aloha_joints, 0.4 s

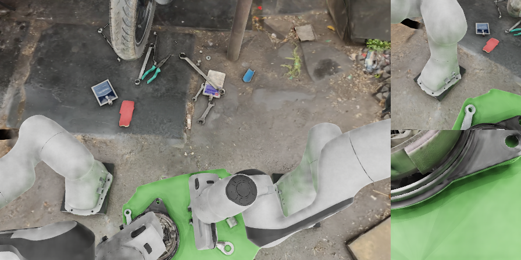R joints 92 -25 24 -158 10 156 52, -169 -10 287, -7 38 -92, 98 17 0, 24. L joints -34 -70 -59 -108 -26 50 -70, -252 165 465, 46 35 -82, 61 -79 0, 35. Camera -308 -11 1187, 42 1 -91, 6 -100 2
[-0.590, -1.219, -1.038, -1.892, -0.449, 0.876, -1.215, 0.45, 1.611, -0.444, 0.410, -2.766, 0.173, 2.731, 0.914, 0.30]

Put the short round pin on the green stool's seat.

[-0.590, -1.219, -1.038, -1.892, -0.449, 0.876, -1.215, 0.44, 1.618, -0.569, 0.311, -2.732, 0.179, 2.568, 0.847, 0.30]
